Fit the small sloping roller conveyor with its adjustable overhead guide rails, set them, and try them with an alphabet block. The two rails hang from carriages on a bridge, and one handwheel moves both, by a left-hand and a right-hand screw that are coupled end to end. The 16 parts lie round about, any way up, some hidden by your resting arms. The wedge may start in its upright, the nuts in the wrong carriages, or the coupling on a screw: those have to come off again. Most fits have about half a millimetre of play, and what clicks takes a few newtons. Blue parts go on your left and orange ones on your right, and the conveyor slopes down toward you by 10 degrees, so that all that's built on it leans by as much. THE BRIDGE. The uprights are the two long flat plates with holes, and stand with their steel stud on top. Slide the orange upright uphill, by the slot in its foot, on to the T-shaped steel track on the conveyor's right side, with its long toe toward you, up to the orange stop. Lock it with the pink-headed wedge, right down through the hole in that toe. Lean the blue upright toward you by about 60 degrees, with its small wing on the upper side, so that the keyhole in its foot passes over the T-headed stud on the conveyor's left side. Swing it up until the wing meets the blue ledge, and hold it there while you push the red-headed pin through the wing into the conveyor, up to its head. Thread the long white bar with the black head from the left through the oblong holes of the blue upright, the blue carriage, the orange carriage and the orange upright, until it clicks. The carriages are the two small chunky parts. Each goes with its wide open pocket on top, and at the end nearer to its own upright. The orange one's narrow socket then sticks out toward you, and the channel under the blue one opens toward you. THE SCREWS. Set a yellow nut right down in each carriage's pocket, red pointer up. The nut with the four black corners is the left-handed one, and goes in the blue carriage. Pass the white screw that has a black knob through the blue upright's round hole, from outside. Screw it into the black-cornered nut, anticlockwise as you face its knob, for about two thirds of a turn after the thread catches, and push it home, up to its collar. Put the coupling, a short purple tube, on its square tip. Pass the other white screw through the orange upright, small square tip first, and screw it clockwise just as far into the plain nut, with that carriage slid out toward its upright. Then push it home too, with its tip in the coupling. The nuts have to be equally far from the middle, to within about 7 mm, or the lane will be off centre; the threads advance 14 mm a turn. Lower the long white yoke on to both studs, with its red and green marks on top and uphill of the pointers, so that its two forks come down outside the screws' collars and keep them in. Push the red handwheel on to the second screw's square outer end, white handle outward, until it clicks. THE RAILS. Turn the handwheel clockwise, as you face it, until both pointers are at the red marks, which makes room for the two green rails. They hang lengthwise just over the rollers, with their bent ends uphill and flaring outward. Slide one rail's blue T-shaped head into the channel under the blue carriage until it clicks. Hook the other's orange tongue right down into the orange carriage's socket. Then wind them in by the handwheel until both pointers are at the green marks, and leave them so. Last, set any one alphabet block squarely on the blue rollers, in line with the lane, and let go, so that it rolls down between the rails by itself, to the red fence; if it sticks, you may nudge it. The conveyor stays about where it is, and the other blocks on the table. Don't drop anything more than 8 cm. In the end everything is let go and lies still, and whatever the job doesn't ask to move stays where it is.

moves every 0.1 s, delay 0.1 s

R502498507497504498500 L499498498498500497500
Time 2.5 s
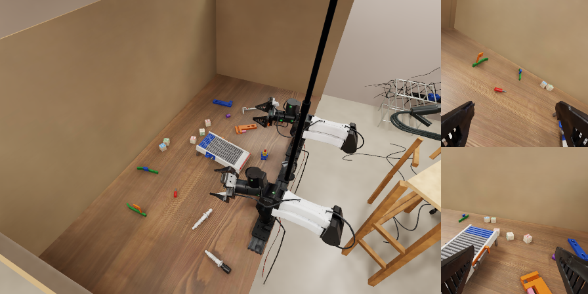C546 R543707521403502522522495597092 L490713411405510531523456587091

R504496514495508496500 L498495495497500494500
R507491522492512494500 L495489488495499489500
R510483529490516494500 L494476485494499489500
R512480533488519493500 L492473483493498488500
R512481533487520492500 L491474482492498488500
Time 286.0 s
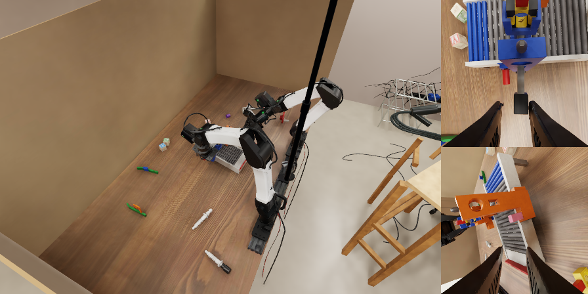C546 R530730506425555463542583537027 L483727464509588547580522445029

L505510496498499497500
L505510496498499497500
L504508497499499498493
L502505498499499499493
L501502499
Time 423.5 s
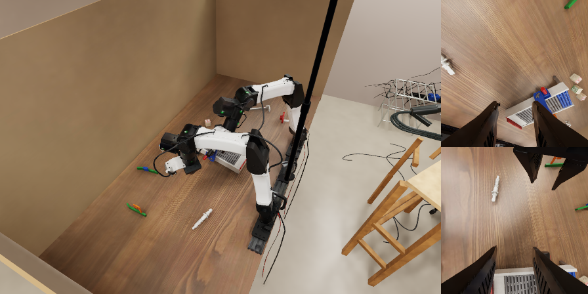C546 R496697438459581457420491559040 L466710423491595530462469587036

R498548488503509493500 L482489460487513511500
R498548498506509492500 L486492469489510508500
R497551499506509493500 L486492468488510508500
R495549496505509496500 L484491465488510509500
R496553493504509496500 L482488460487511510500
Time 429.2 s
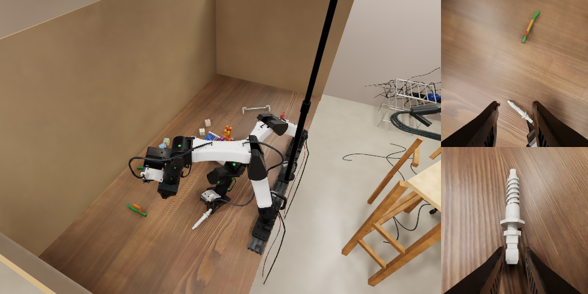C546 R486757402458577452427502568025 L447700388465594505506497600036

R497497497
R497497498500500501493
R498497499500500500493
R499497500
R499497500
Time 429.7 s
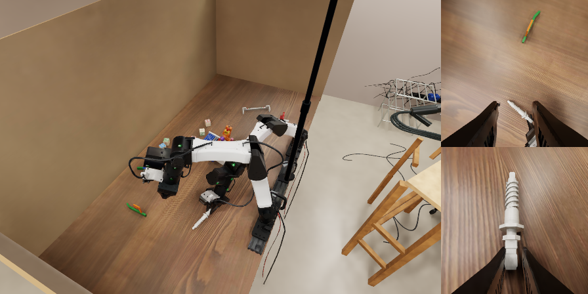C546 R486757401458577452427502568019 L447700388465594505506497600036

R500497499
R500497499
R500497499499500501482
R499497500499500501482
R500498500500500501489
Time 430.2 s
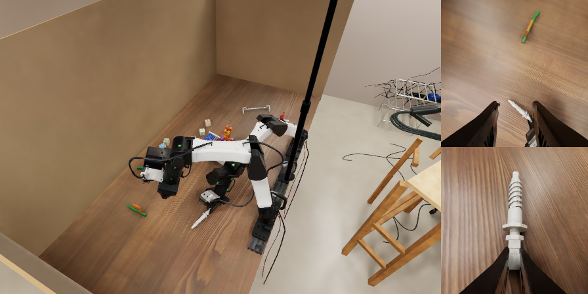C546 R486757401458577452427502568012 L447700388465594505506497600036

R500498500500500500489
R500498500499500500489
R500498500
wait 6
R497480503500500501490
R494462506499500503490
R490455516499498504490
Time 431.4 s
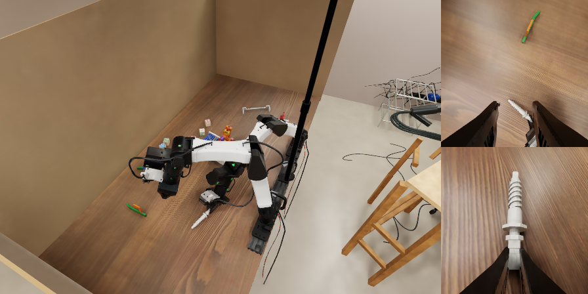C546 R486755402459578453427502568012 L447700388465594505506497600036

R485451526499496506490
R483455533500494506490
R483457542500493506490
R485459545500492507490
R487456548500491507490
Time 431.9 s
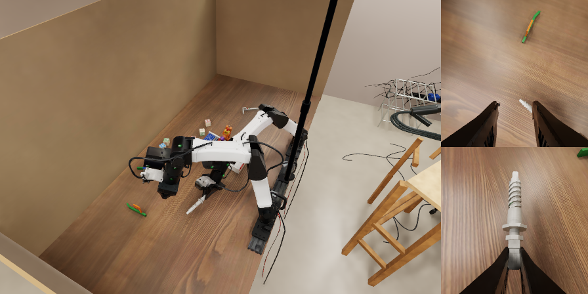C546 R478741418455575452426498567012 L447700388465594505506497600036

R487452549500491508490
R489451549500491510490
R492452549500491511490
R497460545500491509490
R500465540500491508490
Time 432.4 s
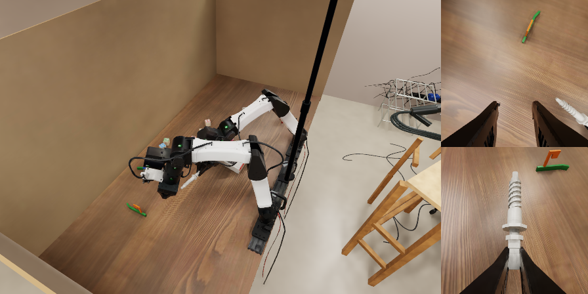C546 R472727438449571451424490564012 L447700388465594505506497600036

R502470534500491507490
R504472532501492507490
R505472533501492508490
R505472533500493508490
R506472535500493509490
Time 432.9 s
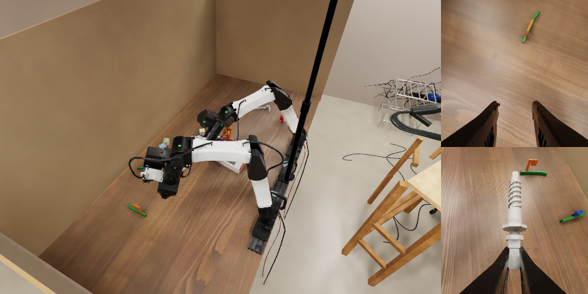C546 R470718455445567450422482560012 L447700388465594505506497600036

R507473536501493509490
R508475532501493508490
R509474532501493509490
R511475533502493510490
R511476532502493510490
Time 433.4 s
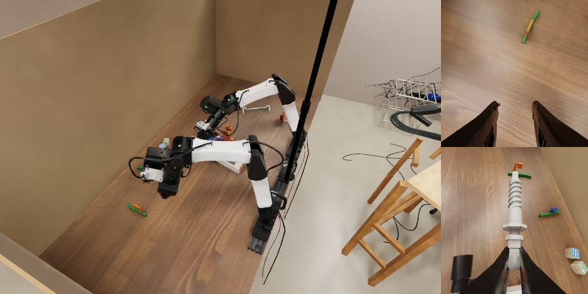C546 R471711470441563450423474558012 L447700388465594505506497600036

R512477534502493511490
R514478534503493512490
R516479535503493512490
R518480535504493513490
R519482534504492514490
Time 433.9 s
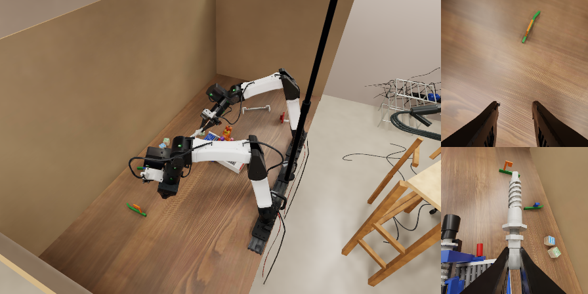C546 R475705488434557451426461555012 L447700388465594505506497600036

R520484533504492513490
R523487532505493513490
R525489532506493513490
R526490531506493514490
R527492530507493514490
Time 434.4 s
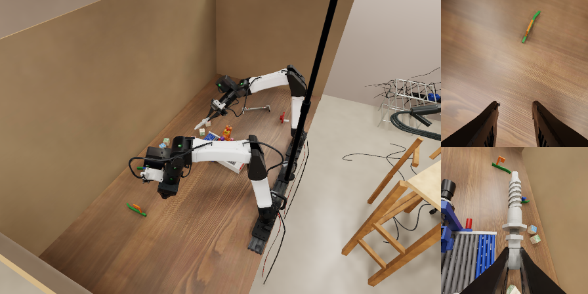C546 R482703504427551454431448551012 L447700388465594505506497600036

R529496528507494514490
R530498526508494514490
R531501525508494514490
R533504524509494514490
R533506522509494513490
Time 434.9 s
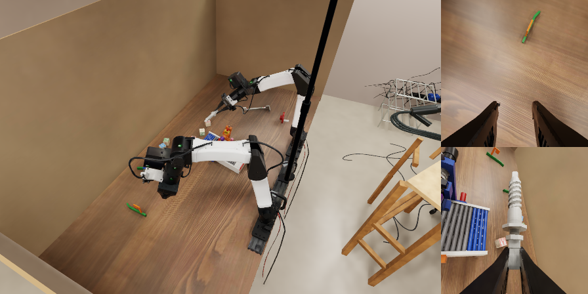C546 R493704518419542459441432544012 L447700388465594505506497600036

R534508519510494513490
R534510517510495513490
R535512516511495513490
R536514514511496513490
R536516512511496512490
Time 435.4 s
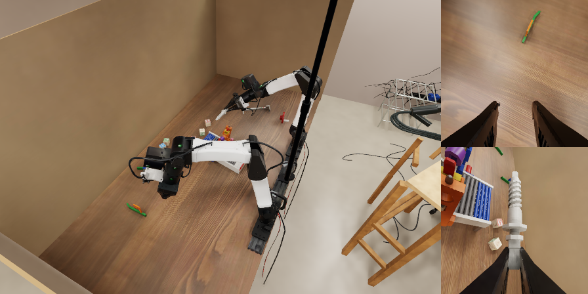C546 R508711530412534466455417533012 L447700388465594505506497600036

R533516508510497511490
R532517506510497510490
R533519505510497510490
R523513501507497507490
R519514499505497505490
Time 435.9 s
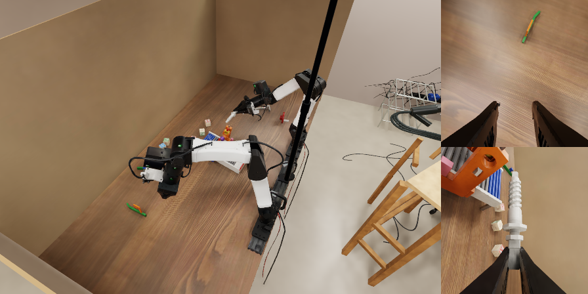C546 R519718535408529472465409523012 L447700388465594505506497600036

R516514498503497504490
R516516499502498503490
R513515498501497502490
R512514497500497502490
R505510494
